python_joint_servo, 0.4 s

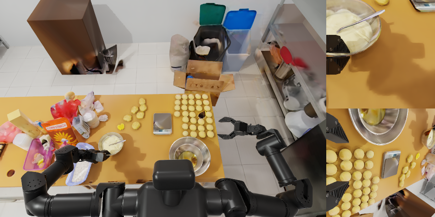R joints 24 -70 -25 -108 -25 2 64, 451 -327 210, 37 64 -67, 92 -16 36, 80. L joints -22 103 -57 -105 6 -18 -26, 350 414 52, 37 -34 -87, -88 18 -44, 6. Camera -104 22 1290, 55 1 -83, -2 -100 -2
right.servo_j([0.418, -1.223, -0.436, -1.891, -0.432, 0.035, 1.121])
right.gripper.move(0.080)
left.servo_j([-0.382, 1.790, -0.990, -1.830, 0.108, -0.308, -0.456])
left.gripper.move(0.006)

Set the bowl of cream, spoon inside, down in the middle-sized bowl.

right.gripper.move(0.079)
left.servo_j([-0.391, 1.819, -0.982, -1.853, 0.129, -0.309, -0.469])
left.gripper.move(0.000)
